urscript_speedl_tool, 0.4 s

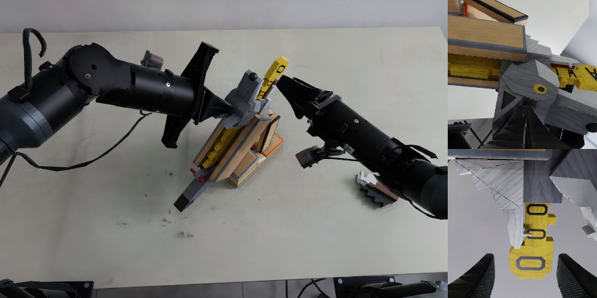R 126 449 339, -69 2 73, -52 -71 -47, 49. L 8 441 293, 75 62 24, 40 -71 58, 0. Camera 717, 2 90 44, 100 -2 0

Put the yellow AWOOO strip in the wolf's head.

speedl(in_tool([-0.001, 0.000, 0.000, 0.00, 0.00, 0.00]), a=5) # right
rq_move(125) # right
speedl(in_tool([0.000, 0.000, 0.000, 0.00, 0.00, 0.00]), a=5) # left
rq_move(255) # left
